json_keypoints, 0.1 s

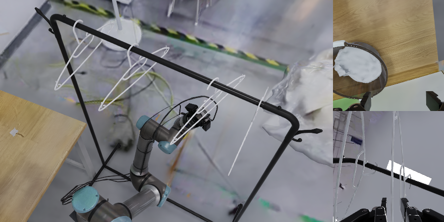R -212 -797 509, -41 11 91, 91 -5 42, 27. L 379 356 436, 48 2 -88, -1 100 1, 87. Camera -566 -134 1671, 34 -42 -84, -76 -65 1
{"right": {"points": [-162.4, -809.2, 400.0, -232.7, -795.3, 499.0, -190.4, -797.7, 518.5]}, "left": {"points": [321.9, 353.7, 541.6, 378.9, 409.1, 437.0, 379.6, 302.1, 435.5]}}

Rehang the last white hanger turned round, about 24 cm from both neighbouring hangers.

{"right": {"points": [-177.7, -805.5, 432.6, -248.0, -791.3, 531.6, -205.9, -793.8, 551.0]}, "left": {"points": [321.9, 353.7, 541.6, 378.9, 409.4, 437.0, 379.6, 301.8, 435.5]}}
